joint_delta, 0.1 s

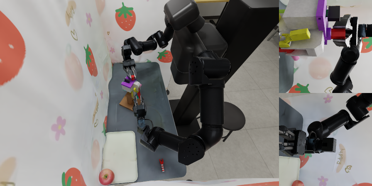R joints -3 -29 21 -119 -16 22 73, 311 -3 299, -18 96 -23, 98 19 0, 22. L joints -9 57 -56 -92 43 -35 -52, 283 107 201, 0 -100 -4, -100 0 0, 25. Camera 323 575 956, -5 -56 -83, -100 10 0

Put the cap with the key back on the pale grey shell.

R494501500508501500501478 L500500500500500500500499
